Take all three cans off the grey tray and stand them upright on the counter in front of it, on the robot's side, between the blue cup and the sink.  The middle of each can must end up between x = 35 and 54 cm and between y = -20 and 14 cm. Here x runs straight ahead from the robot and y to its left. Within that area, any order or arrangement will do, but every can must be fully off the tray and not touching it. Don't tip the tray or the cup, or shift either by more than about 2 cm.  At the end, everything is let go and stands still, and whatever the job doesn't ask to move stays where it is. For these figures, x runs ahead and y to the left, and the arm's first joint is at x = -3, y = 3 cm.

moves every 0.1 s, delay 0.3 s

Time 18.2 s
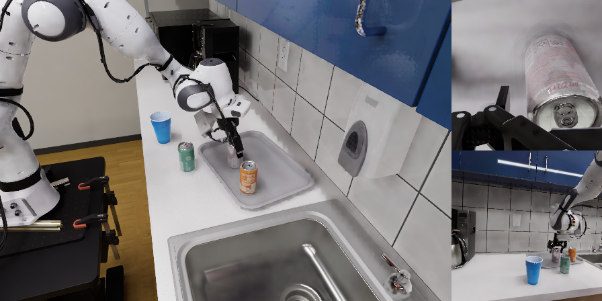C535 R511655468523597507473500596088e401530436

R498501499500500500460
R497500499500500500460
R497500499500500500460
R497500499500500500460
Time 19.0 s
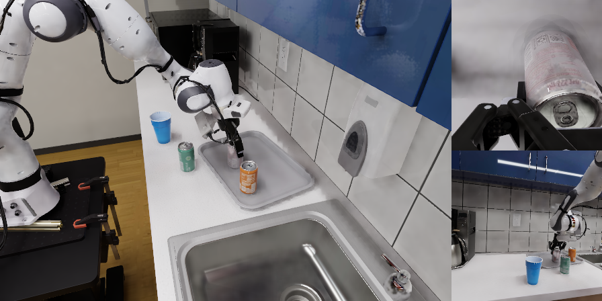C535 R512656468525597508473500596058e401531436

R497500499
R497500499
R497500499
R498500499
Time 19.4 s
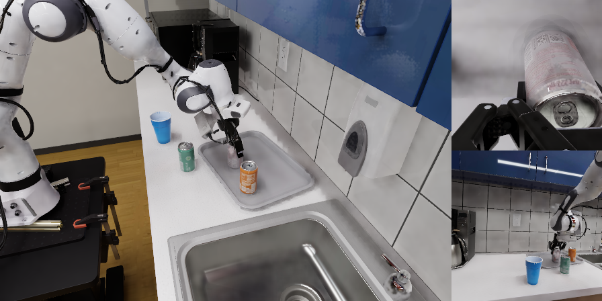C535 R512656468526596508473500596058e401531436

R498500499
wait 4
R500489500
R500477500
R497459497
R496442494
R486445485
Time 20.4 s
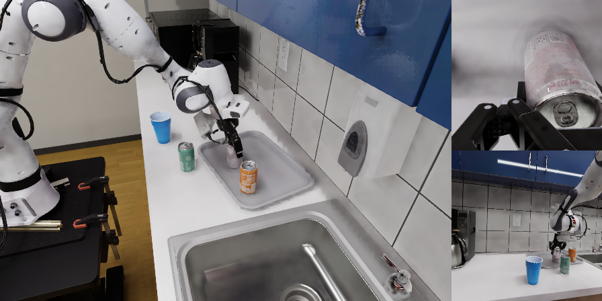C535 R511656468525597508473500596058e400530436

R475454477
R467468472
R462480469
R462485469
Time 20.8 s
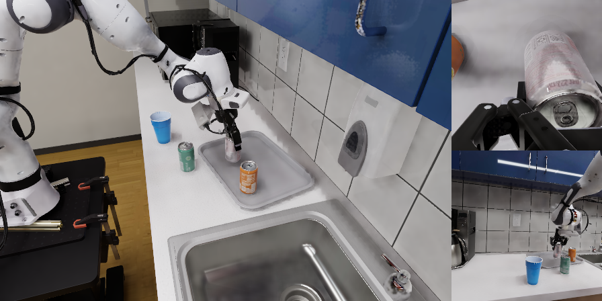C535 R509646465524597507472499596058e395525434

R464486469
R477486479501500496490
R478486479501500496490
R477485478501500495490
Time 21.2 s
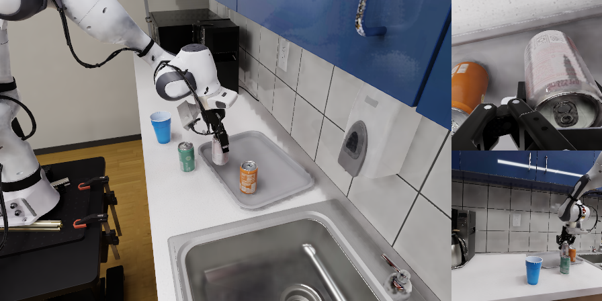C535 R497643455521597507472499596058e386518430

R474486474501500495490
R482485480500500495490
R483492480500500495490
R484499480500500495490
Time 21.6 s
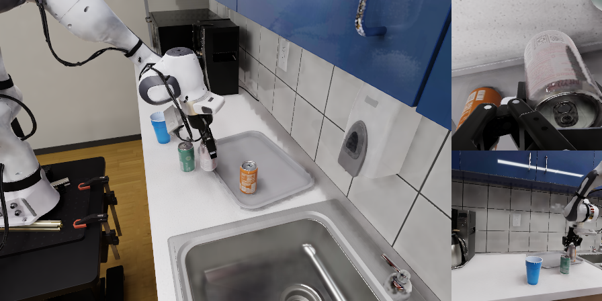C535 R487643448521598507472499596058e379514427

R484505479501501495490
R491511484501501495490
R499512490500501495490
R506510496500500495490
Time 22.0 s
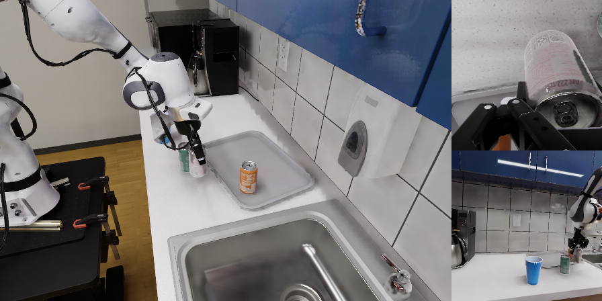C535 R479645442521598507472499596058e374512425

R512509499500500495490
R516505501500500495490
R518505502500500496490
R518504502501501496490
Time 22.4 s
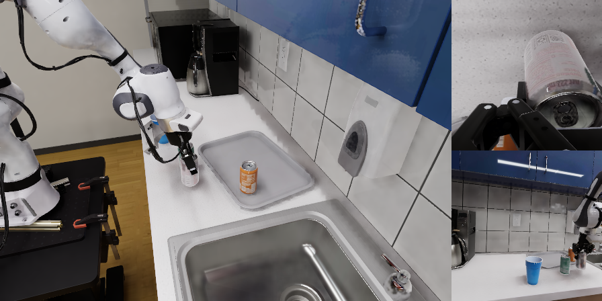C535 R472651437521597507472499596058e374512425

R519504503501501496490
R519504503501500495490
R520501503500500495490
R520500502500500495490
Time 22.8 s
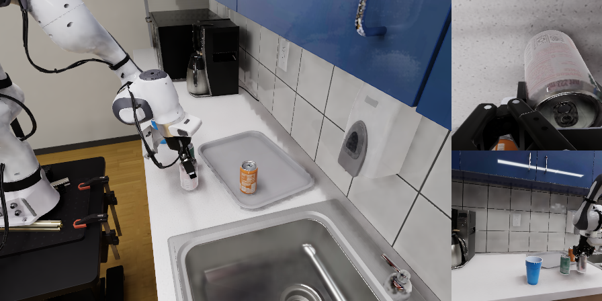C535 R472654437521597507472499596058e377512425

R519499502500501496490
R519498503500500496490
R519499503500500496490
R519499503500500496490
